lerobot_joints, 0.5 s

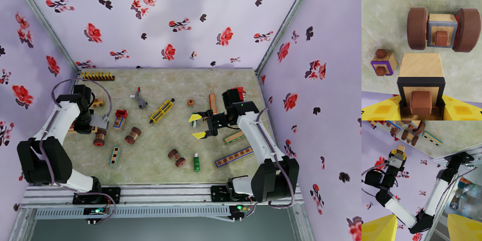R joints 9 78 64 -64 -67 75, 220 -115 237, -6 92 -38, -86 -24 -44, 48. L joints 4 89 69 -64 -15 93, 288 367 112, 8 27 -96, -100 -2 -8, 31. Camera -121 -44 912, 48 -3 -88, -2 -100 2
{"right_j1.pos": 8.6, "right_j2.pos": 77.8, "right_j3.pos": 64.2, "right_j4.pos": -63.9, "right_j5.pos": -66.9, "right_j6.pos": 74.8, "right_grip.pos": 51, "left_j1.pos": 3.9, "left_j2.pos": 89.4, "left_j3.pos": 69.0, "left_j4.pos": -63.8, "left_j5.pos": -14.9, "left_j6.pos": 93.0, "left_grip.pos": 34}

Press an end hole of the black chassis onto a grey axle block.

{"right_j1.pos": 8.6, "right_j2.pos": 77.8, "right_j3.pos": 64.2, "right_j4.pos": -63.9, "right_j5.pos": -66.9, "right_j6.pos": 74.8, "right_grip.pos": 52, "left_j1.pos": 3.9, "left_j2.pos": 89.4, "left_j3.pos": 68.9, "left_j4.pos": -63.1, "left_j5.pos": -14.4, "left_j6.pos": 93.0, "left_grip.pos": 0}
